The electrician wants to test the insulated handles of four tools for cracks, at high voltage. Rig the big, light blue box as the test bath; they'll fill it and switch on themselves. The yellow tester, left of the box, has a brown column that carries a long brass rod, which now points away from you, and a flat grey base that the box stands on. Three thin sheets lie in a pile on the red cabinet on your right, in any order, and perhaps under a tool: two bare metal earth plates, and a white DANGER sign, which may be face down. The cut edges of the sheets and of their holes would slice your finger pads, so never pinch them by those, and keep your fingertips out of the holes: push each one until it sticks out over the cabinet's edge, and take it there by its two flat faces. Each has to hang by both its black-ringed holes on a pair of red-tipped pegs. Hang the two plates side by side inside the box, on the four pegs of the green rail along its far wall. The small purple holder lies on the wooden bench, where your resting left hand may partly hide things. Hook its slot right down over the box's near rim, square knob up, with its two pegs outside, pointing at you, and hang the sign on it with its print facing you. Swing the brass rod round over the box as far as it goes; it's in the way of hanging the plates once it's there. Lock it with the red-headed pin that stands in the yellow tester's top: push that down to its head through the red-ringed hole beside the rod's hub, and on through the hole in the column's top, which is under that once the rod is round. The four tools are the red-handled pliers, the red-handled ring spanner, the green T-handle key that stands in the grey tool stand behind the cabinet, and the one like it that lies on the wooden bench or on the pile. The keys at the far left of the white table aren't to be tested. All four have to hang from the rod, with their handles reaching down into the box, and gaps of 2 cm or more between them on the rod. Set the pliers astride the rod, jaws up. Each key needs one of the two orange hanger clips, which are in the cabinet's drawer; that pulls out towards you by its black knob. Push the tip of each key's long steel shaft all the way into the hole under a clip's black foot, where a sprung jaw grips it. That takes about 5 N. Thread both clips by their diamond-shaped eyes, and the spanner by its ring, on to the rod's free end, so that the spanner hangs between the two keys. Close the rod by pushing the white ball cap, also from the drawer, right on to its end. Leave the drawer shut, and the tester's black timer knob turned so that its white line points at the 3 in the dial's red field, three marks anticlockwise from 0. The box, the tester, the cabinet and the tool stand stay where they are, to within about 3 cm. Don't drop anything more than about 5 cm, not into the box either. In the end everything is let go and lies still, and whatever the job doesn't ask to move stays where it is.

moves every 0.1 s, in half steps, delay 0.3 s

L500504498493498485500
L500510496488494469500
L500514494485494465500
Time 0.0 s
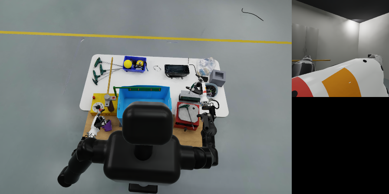C560 R577735418426454549558493581096e590752301 L437779378570453554459535584100e406745276

L503514492485494463500
L503512492485494465500e529512484
L503516492485494465500e529510484
L503512492487492463500
L503514492485494463500
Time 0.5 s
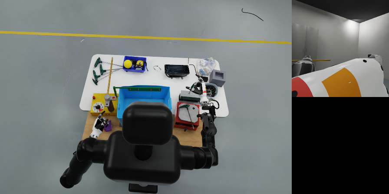C560 R577735418426454549558493581096e590752301 L436781377552442563467554577100e409747275

L503514492485494463500
L505512492485494465500
L505512492485494465500
L503512492487494465500
L503512492487496465500
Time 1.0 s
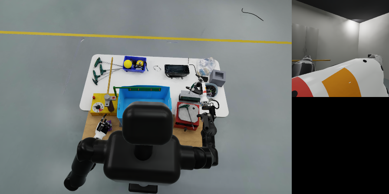C560 R577735418426454549558493581096e590752301 L436785376527438574484573567100e414748272

L504512494487496463500e496496496
L504510494487494465500
L500510494486494467500
L501512492485494465500
L503514492485496465500
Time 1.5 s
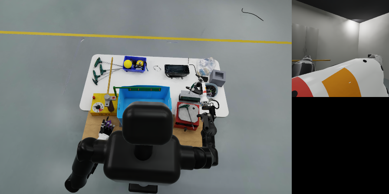C560 R577735418426454549558493581096e590752301 L436788375502444582508582556100e415748270

L503512492485496465500
L503514492485494465500
L505514490487494465500
L505514492487494465500e490494499
L503514492485494465495e486492499
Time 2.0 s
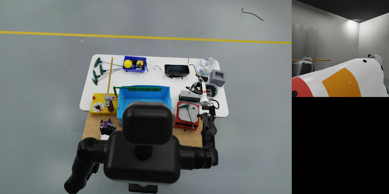C560 R577735418426454549558493581096e590752301 L435791373481458589532583546100e415747269

L498512494486496467495
L498512494487496465500
L498512494485494465500
L499512492487494465500
L501514492487494465500
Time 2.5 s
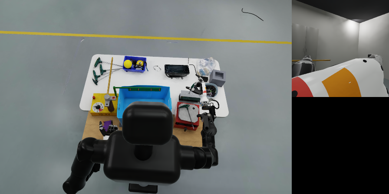C560 R577735418426454549558493581096e590752301 L435795372465480592557573538098e415746268

L499516492484494467500
L501514492487494465500
L501514492487494465500
L499516492485494465500e490494501
L499514492487494465500e488494501
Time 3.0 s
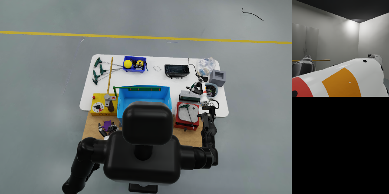C560 R577735418426454549558493581096e590752301 L435799370457506590576556533098e415745266

L500514494486496467500
L498516494484496467500
L496514494486494467500
L499516492487494465500
L499518490485494465500
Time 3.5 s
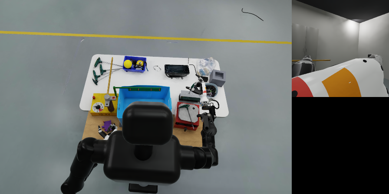C560 R577735418426454549558493581096e590752301 L435803368459532585589532531098e413744266

L497516492486494469500
L496514494490496475500
L498512496491496479500
L498508498491496479500
L498510496490496477500
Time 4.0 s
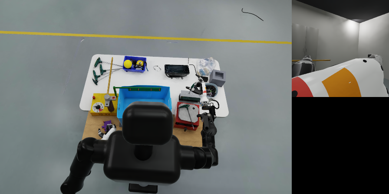C560 R577735418426454549558493581096e590752301 L435807366468554577594507534098e413744266

L496512496490496477500
L496508498495498488500
L498502502
hold
hold
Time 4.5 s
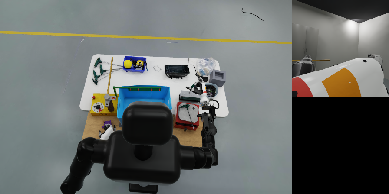C560 R577735418426454549558493581096e590752301 L434810365477566571592491538098e412744267

hold
L495512516
L492526531
L491528537
L495526536
L498518524
L501508514
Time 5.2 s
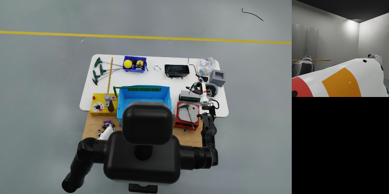C560 R577735418426454549558493581096e590752301 L432814369477567571592492538098e412746271

L504504504500502500485
L506502498500502500485
L506502496500500500469
L504502498500500500475
L504502498500500500485e492496503
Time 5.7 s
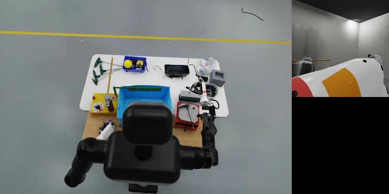C560 R577735418426454549558493581096e590752301 L431817373477566571592491537085e413749276

L504502496500500500485e492496503
L498502498500502500485
hold
hold
hold
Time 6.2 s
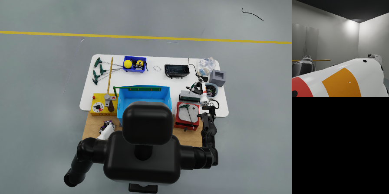C560 R577735418426454549558493581096e590752301 L432817373477566572592491537074e412749277

hold
L500484500
L500466500
L500454500
L500454498
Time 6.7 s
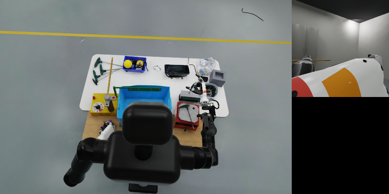C560 R577735418426454549558493581096e590752301 L432816373478566572592491537074e411749276

L500472498
L500488498
L500496500
L500496502
L500496502
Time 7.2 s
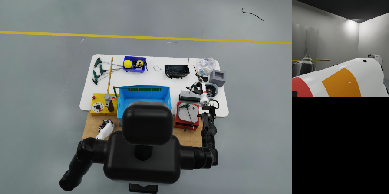C560 R577735418426454549558493581096e590752301 L432809372478566571593491537074e409745272

L500496502
L500496502
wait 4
L511482485503514508490
L522466468507528515490
L527462456507536517490
L525464456507536517490
L523464458507534519490
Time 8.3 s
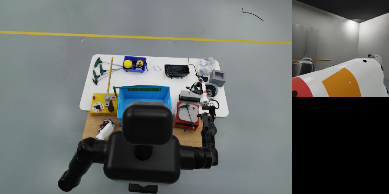C560 R577735418426454549558493581096e590752301 L434805371480564575595494531074e407743271

L525464456507534519490e448446504
L525462456507536517490e447442510
L521462459509538519490
L523462458509536519490
L523462458507534519490
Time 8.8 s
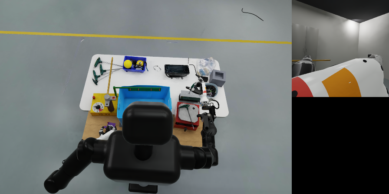C560 R577735418426454549558493581096e590752301 L442795360496556583600507499074e396732270

L523462458507534519490e458438525
L525464458509536519490e460436531
L529466462509538519490
L534466468509536517490
L542470479513534515490
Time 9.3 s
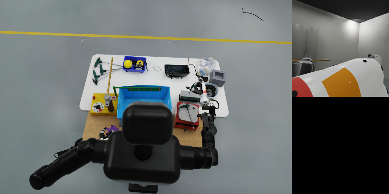C560 R577735418426454549558493581096e590752301 L448784350515549586592524470074e387718273

L549472488515532513490
L560474502519532511490e489506543
L567476511521532510490e492520552
L539480519516518507490
L541484521516516503490
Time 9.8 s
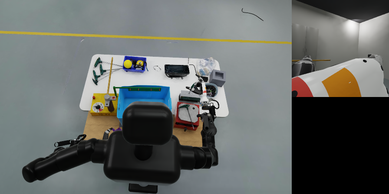C560 R577735418426454549558493581096e590752301 L460777344535544583575540447074e382712280

L559490520518522505490
L556484526518518501490e506536551
L560482532520516499490e508534561
L559486538524518506490
L563484539522518504490
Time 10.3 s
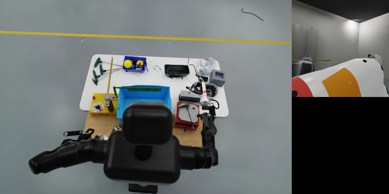C560 R577735418426454549558493581096e590752301 L473774346549536579560552439074e382719289

L568484533522516502490
L570486531524516504490e529536570
L562484527520514501490e523520572
L557478536526512506490
L566484529527512508490
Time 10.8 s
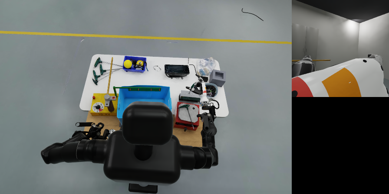C560 R577735418426454549558493581096e590752301 L488772352560525576548564440074e387730302

L557484518522510504490
L559482516522508506490e534508561
L567484517529508510490e543508571
L549476522526506506490
L551478512524504506490
